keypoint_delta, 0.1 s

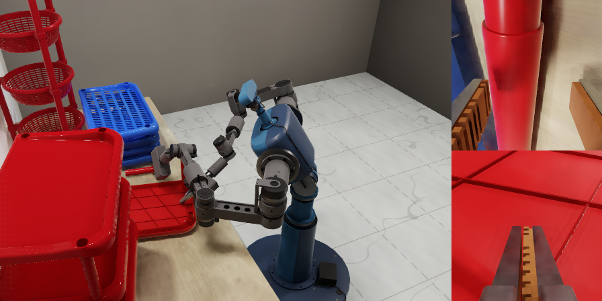R -181 1188 1358, -69 37 -63, -68 -1 74, 0. L -336 1198 1592, -42 74 53, 22 65 -73, 37. Base. Camera 1232, 0 56 83, 100 0 0

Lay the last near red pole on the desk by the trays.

R500500500503500497497500503 L500500500500500500500500500 B500500500
